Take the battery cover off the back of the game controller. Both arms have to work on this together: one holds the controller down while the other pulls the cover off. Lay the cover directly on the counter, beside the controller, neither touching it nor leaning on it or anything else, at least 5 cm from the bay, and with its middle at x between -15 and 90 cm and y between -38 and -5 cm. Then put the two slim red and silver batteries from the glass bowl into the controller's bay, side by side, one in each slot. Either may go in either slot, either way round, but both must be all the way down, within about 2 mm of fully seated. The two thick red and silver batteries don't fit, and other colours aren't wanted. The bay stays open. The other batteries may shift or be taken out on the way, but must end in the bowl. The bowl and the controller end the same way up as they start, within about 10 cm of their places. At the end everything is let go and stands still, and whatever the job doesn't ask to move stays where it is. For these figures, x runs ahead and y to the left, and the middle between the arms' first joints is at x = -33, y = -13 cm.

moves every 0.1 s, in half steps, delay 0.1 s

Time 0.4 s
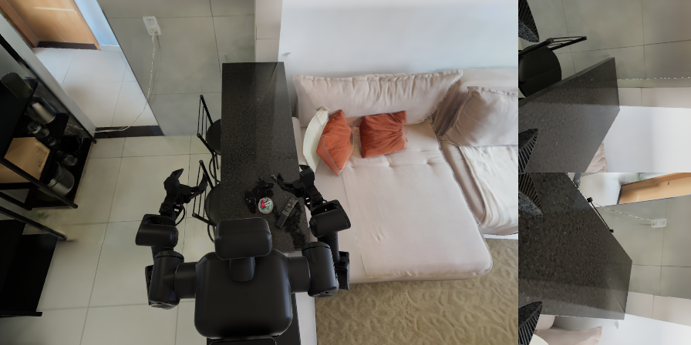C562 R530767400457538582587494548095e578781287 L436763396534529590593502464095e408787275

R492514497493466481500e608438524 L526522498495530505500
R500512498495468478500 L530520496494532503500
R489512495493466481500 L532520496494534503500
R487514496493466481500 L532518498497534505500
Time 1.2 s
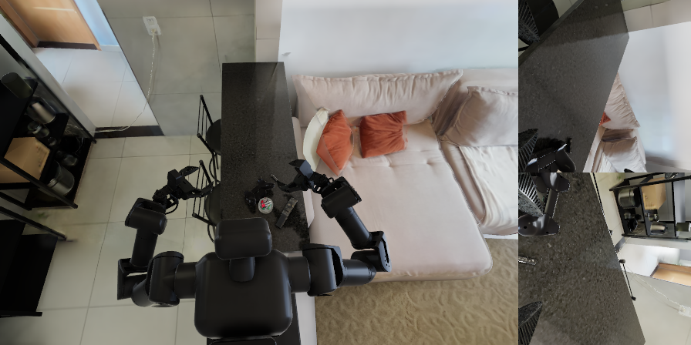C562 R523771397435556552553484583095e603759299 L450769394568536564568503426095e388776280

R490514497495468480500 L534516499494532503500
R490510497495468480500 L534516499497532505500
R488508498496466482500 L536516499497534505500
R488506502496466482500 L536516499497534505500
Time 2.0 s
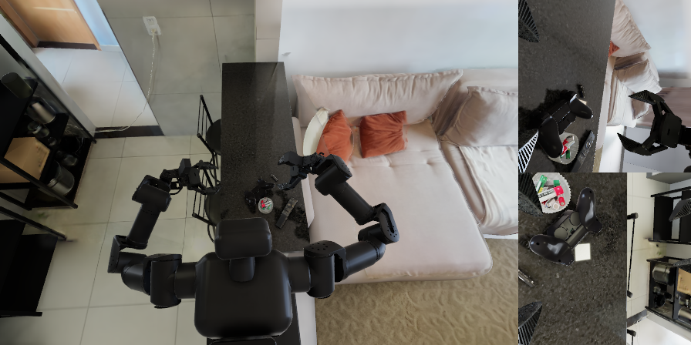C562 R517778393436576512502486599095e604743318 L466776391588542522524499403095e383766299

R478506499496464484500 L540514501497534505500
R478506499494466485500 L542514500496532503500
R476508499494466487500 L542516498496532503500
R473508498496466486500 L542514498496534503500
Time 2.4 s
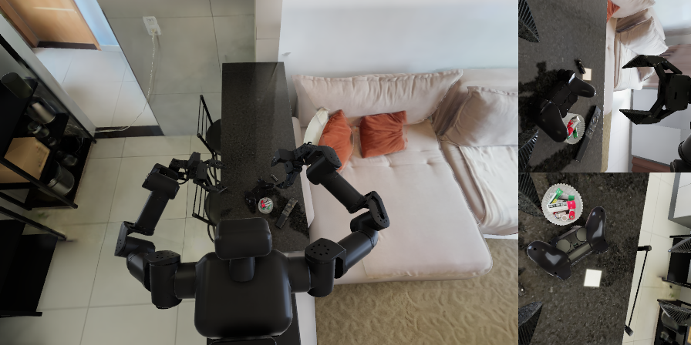C562 R513780391444582492475492596095e597742328 L474779390590544499500497400095e389763312

R475510497496466484500 L542514500497534505500
R475510495494466485500 L544516500497532505500
R473512498494466485500 L546516500496532503500
R475512497496468486500e456464546 L542516500496530503500
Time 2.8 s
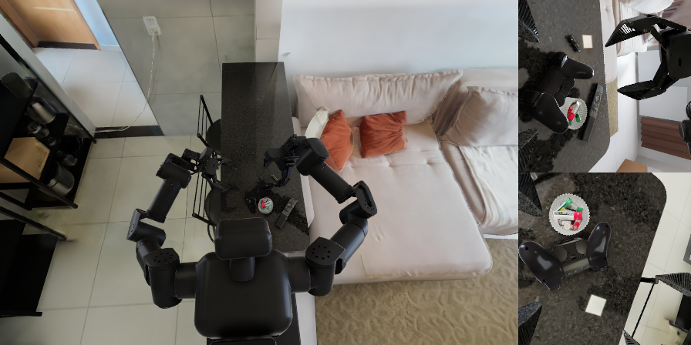C562 R510783390458587476451501587095e588739337 L483783389585546476476494403095e398760323

R477508497496474488500e465458539 L536512501496526503500
R490504503498480488500 L528508500496520503500e534466544
R490500503499488494500 L516504502498510502500e510470527
R490502501499490496500 L509506505501508504500
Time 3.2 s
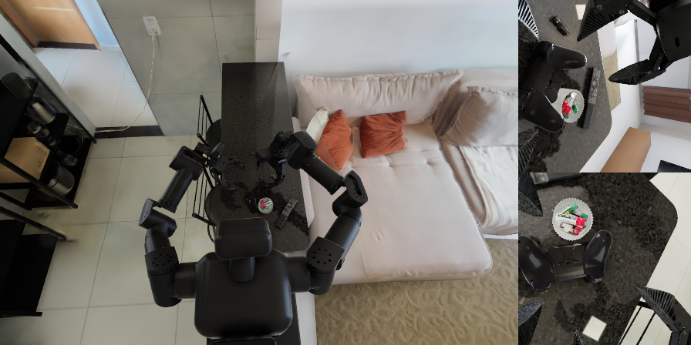C562 R506785389468589468439506579095e582734343 L489785388580546462462491408095e407757332

R494504499497490494500e486468516 L508506501500510502500
R492504497497488494500e486462518 L514506498498512502500
R498502502501490492500 L514506500498510502500
R494500503499490494500 L514506500498510502500e519472524
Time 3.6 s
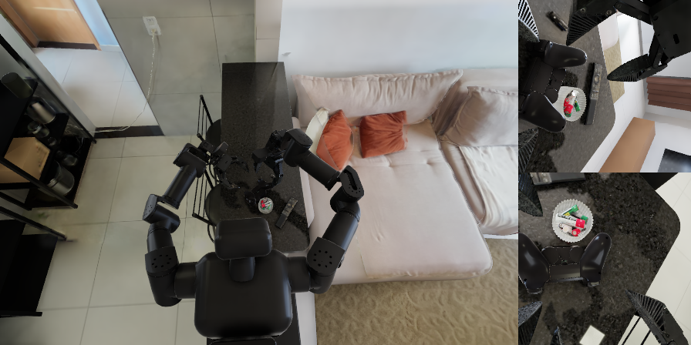C562 R505786388474590464434510574095e578730346 L491786388577547456456490411095e411753336

R492504499499488494500 L514506500498510500500e517468524
R492502501499492496500e487470512 L505506503501508504500
R496500501e497472506
R505496507
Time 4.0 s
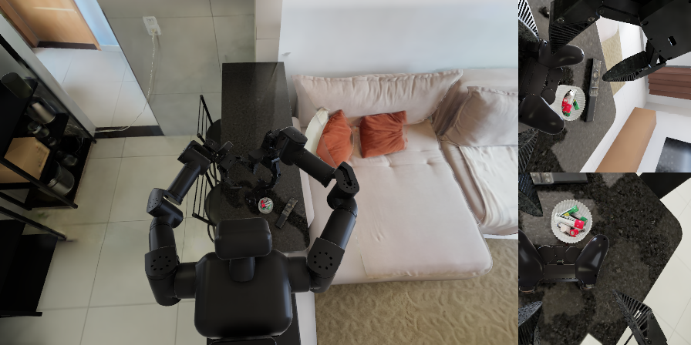C562 R504786388478590462430512570095e575727348 L493787388574547452451489414095e414750339

R503498504
hold
hold
R490496514500502502460 L508516499
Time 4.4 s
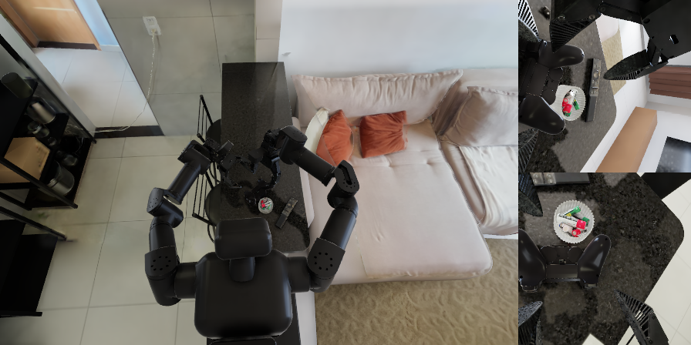C562 R504786388478590462430512570093e574726349 L493787388574547452451489414095e415750339

R477492525500504502460 L518530496
R473506510500502502460 L534538481
R479520493500500500462e493488505 L541536472
R490526485500500500478e502486502 L540530470e495506495
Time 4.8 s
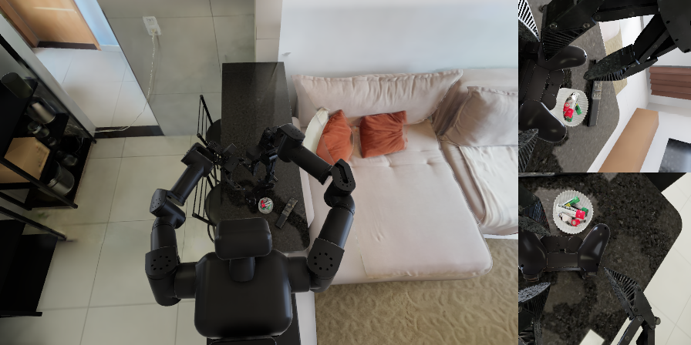C562 R500788390476590463431511572049e572726350 L498793386574547452451490413095e416751338

R499514490500498498487 L528518480e494496501
R499516492 L511518488
R495524491 L509510493
R492526489 L509510493
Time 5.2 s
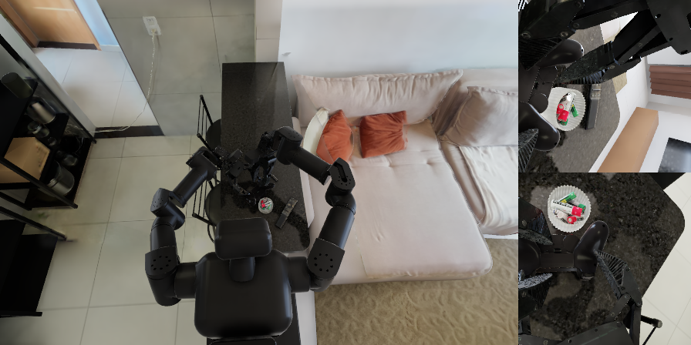C562 R500791389477590463431512571037e572725350 L502796383574547452451489414095e416752338

R492522489e500492502 L509512493
R495520491e500488502 L509510493
R499510496 L507506495
R497510496 L505506495e497490505
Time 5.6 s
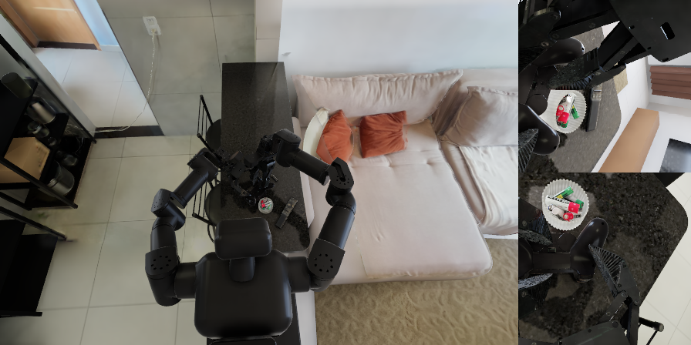C562 R499795387477590462431512571037e572725350 L504797382574547452451489413095e416752338

R497514496 L505510495e497490505
R497516496 L499514496
R499514496 L502508498
R499512496 L501506496
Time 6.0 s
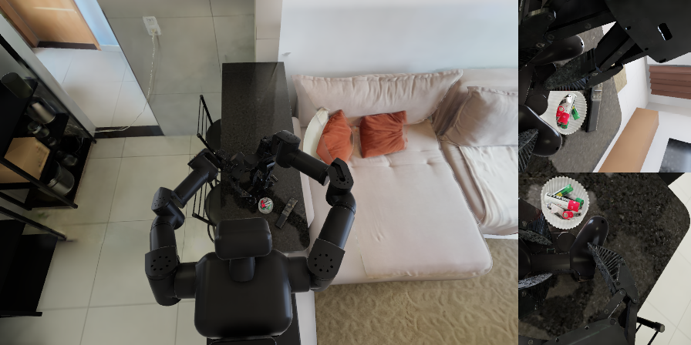C562 R499796387477590463430512571036e572725350 L504798382574547452451490413096e416751338

R499510496 L501506496
R499508496e500494500 L499506496
R499508496e500494500 L499506496
R502504500 L499506496
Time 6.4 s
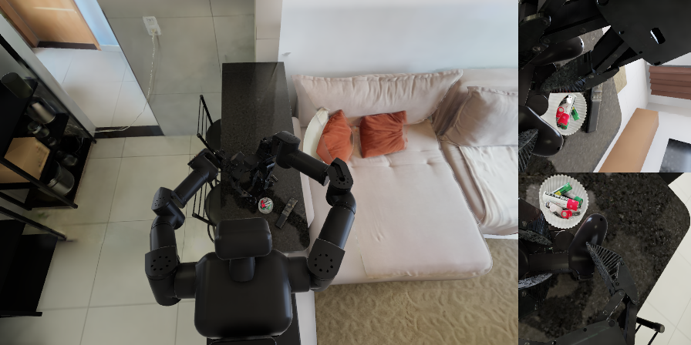C562 R498797387477590462430512571036e572725350 L504798382574547452451490413096e416751338

L499506496
L499506496
L499504496
L499504496
L499504496
L499504496
L499504496
L499504496
R500504500500502500463 L499504496
R498506500500502500463 L499504496
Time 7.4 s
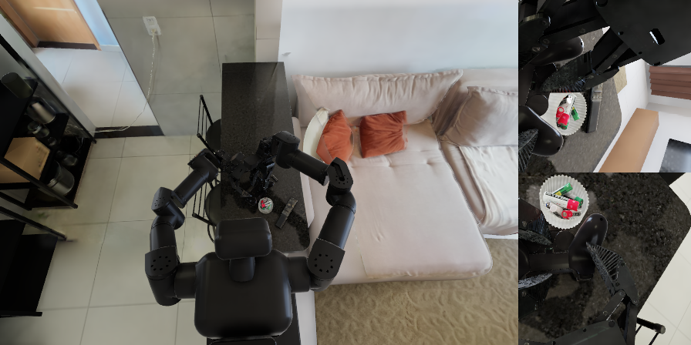C562 R498797387477590463431512571027e572724350 L504798382574547452451490414096e416751338

R498504498500500500473 L498506498
R500504498500500500473 L498506498
R500504498500500500473 L498504500
R500504498 L498504500
R498498500 L498506500
R498490500 L498504500
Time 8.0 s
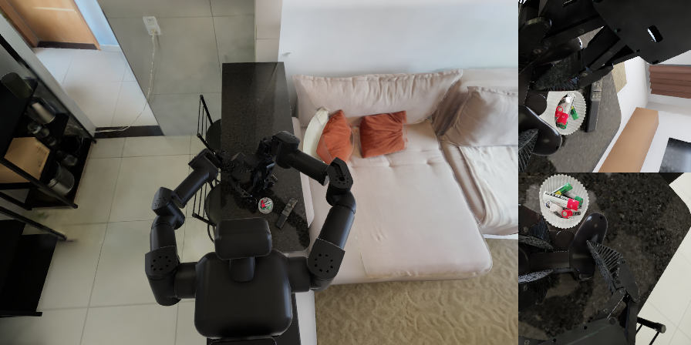C562 R498797387477590463431512571027e572724350 L504798382574547452450490414096e417751338

R498486500 L498504500
R496480501 L498504500
R496478501 L498504500
R496476501 L498504500
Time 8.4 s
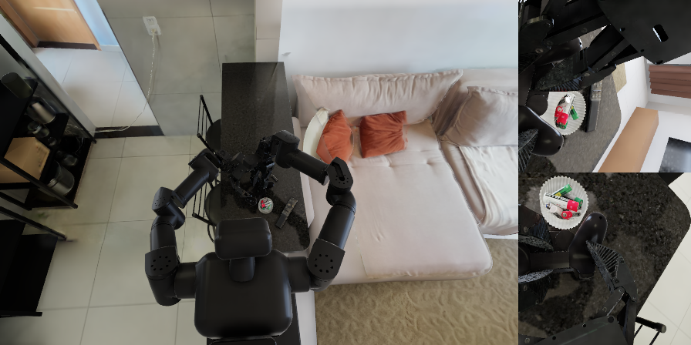C562 R498796387477590463431512571027e572723350 L505798382574547452450490414096e417751339

R496476503e500474502 L498504500e495490505
R496482501e498474502 L498504500e495488505
R499488504 L494506503
R496492503 L494504503
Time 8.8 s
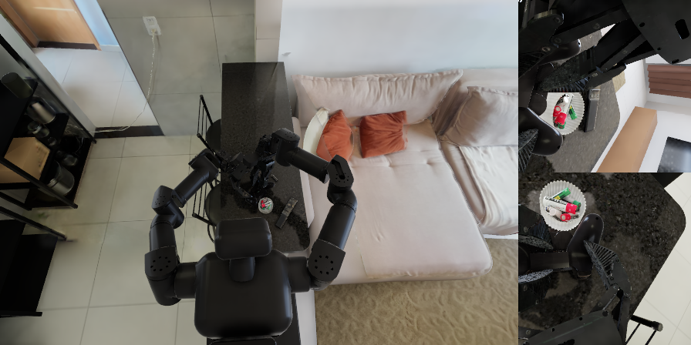C562 R498793387477590463431512571027e572720350 L505798381574546451450490414096e416750339

R496492501 L494504503
R496492499 L494504503
R496492499 L494504503
R498496500 L494504503
